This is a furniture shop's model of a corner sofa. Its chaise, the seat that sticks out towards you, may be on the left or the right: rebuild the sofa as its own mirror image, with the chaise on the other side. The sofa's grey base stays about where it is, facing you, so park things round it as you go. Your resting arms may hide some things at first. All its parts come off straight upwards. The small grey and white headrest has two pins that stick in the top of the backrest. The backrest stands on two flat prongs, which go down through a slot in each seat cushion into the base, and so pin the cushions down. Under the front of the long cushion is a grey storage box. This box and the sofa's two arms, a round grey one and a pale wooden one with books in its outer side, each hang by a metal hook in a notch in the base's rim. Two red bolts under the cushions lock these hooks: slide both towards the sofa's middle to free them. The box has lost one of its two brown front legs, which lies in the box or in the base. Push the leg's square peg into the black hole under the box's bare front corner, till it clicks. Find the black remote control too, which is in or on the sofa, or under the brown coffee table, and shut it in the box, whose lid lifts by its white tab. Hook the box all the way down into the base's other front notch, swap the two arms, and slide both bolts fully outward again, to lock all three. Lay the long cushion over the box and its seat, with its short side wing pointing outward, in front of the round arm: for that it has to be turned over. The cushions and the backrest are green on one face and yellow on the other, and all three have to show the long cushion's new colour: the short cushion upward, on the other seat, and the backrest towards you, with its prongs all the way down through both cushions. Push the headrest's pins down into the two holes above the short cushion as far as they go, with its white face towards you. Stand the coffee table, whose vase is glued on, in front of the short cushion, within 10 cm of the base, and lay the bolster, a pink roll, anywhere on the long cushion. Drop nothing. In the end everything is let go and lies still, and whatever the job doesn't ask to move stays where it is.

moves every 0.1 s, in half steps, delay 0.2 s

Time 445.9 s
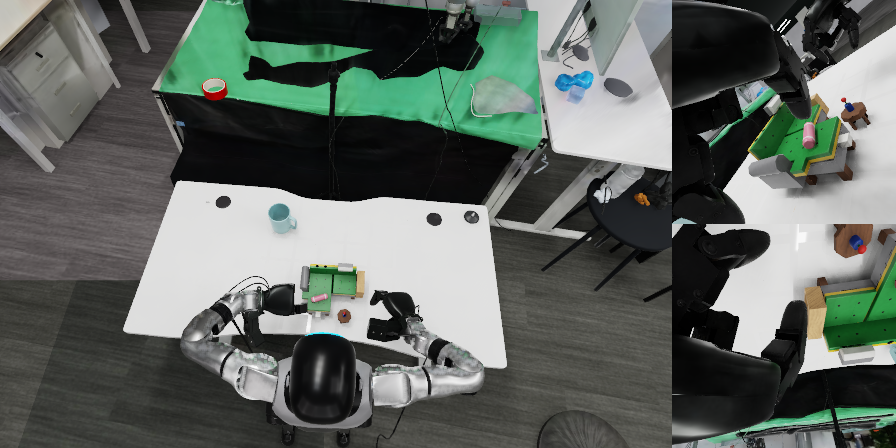C559 R537785340451587502467480592047e579732289 L471783347515587547404502527090e424733308

L492500502
L492500502
L496500500
hold
hold
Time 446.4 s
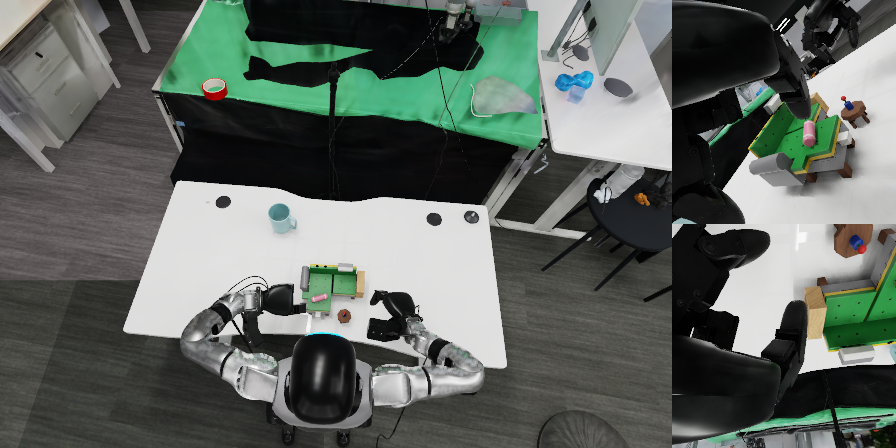C559 R537785340451587502467480592047e579732289 L470784347514587547404501527090e424732308

hold
hold
hold
hold
hold
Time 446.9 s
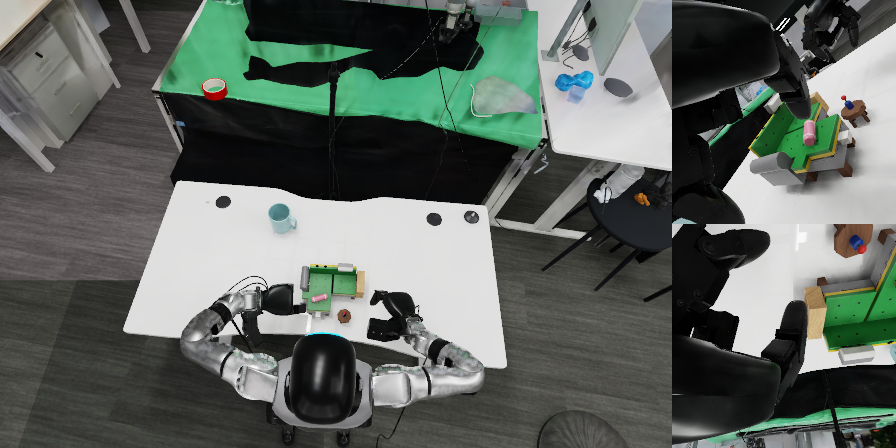C559 R537785340451587502467480592047e579732289 L470784347514587547404501527090e424732308

hold
hold
hold
hold
hold
